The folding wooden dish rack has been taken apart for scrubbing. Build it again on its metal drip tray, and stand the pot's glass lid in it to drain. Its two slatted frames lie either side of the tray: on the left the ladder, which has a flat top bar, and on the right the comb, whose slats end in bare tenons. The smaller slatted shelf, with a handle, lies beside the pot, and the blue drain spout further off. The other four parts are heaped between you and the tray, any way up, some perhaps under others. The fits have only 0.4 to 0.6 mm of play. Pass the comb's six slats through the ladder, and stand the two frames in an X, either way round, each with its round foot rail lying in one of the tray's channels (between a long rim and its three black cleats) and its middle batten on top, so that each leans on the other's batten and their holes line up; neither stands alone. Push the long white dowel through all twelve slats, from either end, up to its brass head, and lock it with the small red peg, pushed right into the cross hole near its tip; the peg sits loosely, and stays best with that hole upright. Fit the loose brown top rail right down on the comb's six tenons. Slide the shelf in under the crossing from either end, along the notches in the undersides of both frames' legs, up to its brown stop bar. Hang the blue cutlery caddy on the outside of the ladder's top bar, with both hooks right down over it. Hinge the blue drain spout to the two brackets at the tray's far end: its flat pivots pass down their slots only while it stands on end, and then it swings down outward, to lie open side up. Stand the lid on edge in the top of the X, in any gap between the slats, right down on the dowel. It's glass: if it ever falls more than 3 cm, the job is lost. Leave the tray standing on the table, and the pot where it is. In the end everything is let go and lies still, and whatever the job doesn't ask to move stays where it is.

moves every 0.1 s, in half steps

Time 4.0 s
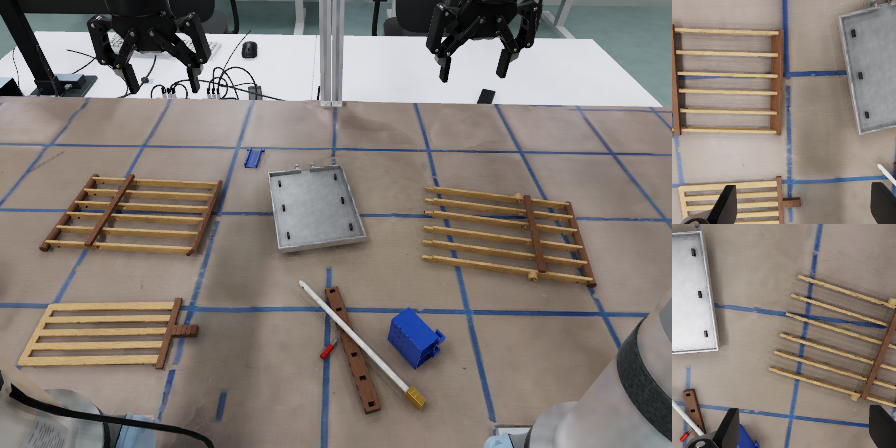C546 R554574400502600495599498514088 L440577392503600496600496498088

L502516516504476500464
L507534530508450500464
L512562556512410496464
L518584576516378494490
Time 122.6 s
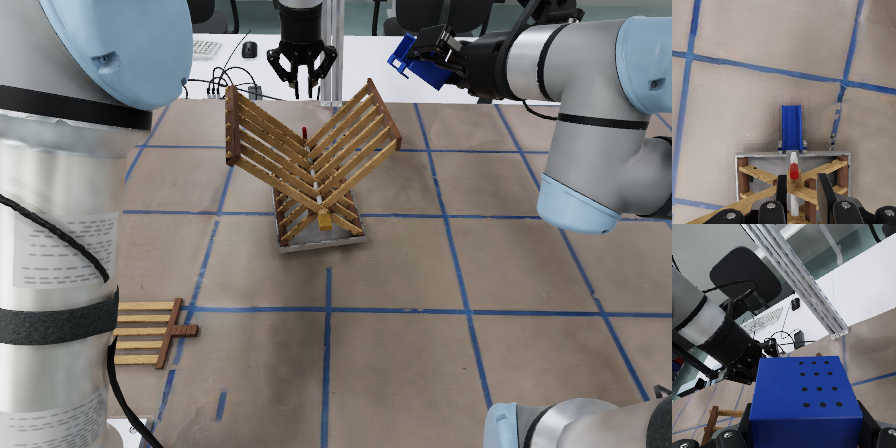C546 R535566401455535582575565513067 L486605446499600506598500518024

R505554608490532642490
R503592606490522630490
R503622606487512618490
R497632590489504598490
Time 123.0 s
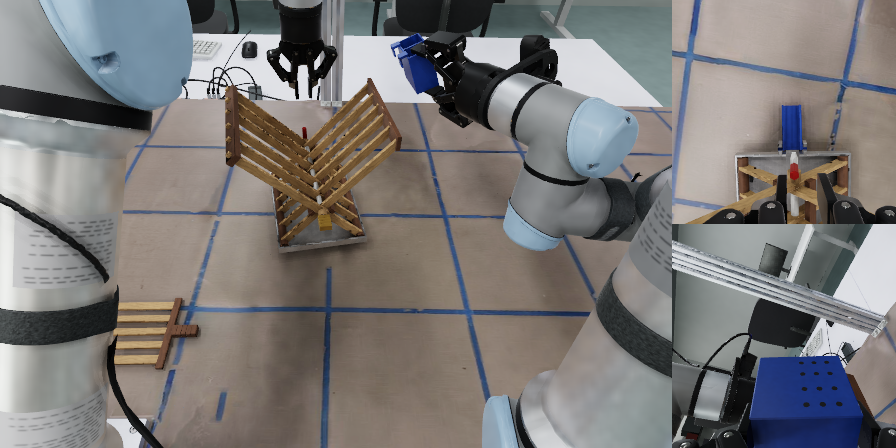C546 R535573413452514587536593504067 L486605446499600506598500518024

R490634572490500578490
R481614549494498554490
R473596531495498536490
R464576515499498522490
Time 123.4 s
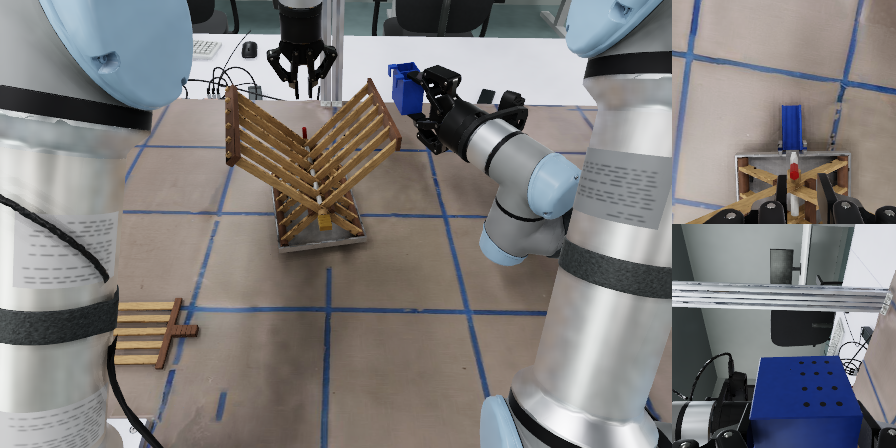C546 R534588421450502586506600501067 L486605446499600506598500518024

R460560505498498514490
R468540501500498508490
R476524501
R486512500
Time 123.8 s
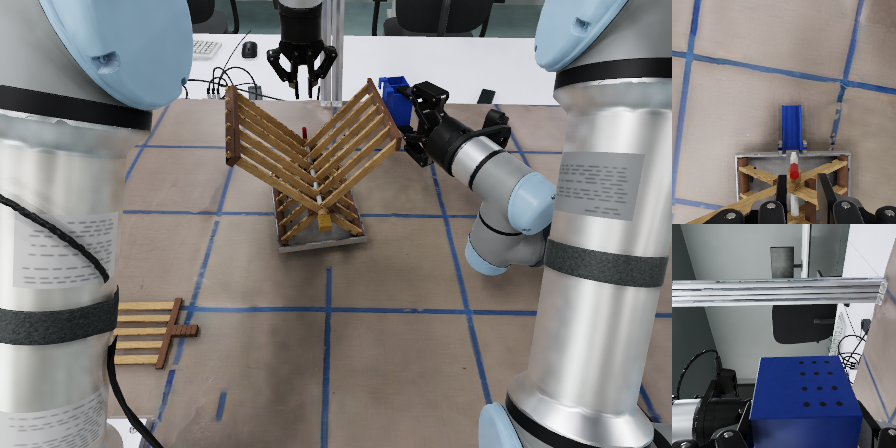C546 R530595422449500586500600500067 L486605446499600506598500518024

R492506500
R494502500
hold
hold
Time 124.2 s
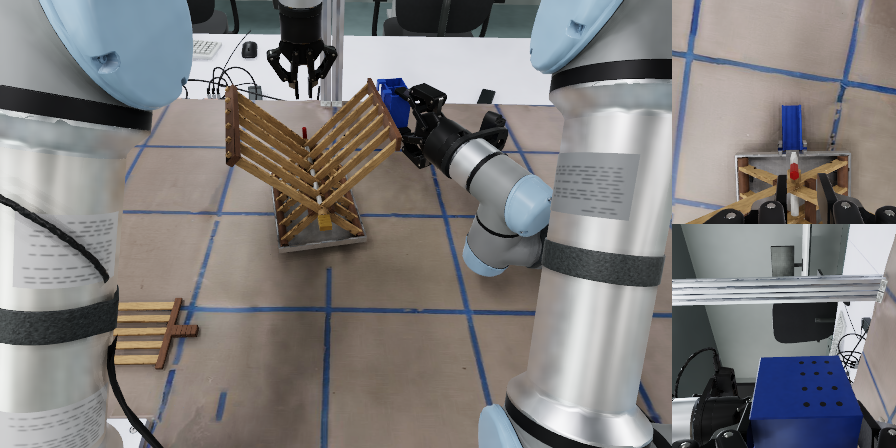C546 R529595422449500586500600500067 L486605446499600506598500518024

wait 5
R500502500
hold
R498504498
R496506498498500500490
R496506498
R496504498
R498504498
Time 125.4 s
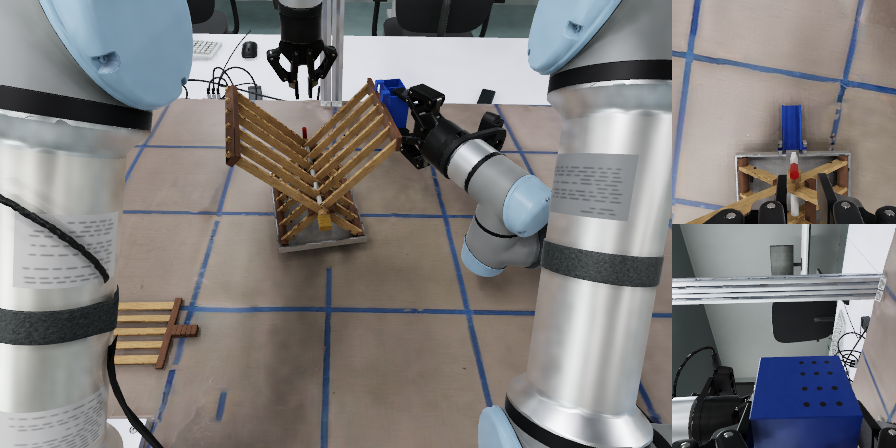C546 R529596422449500586500600500067 L486605446499600506598500518024

R498504498
R500506498
R500506500
R500508500
R500508500
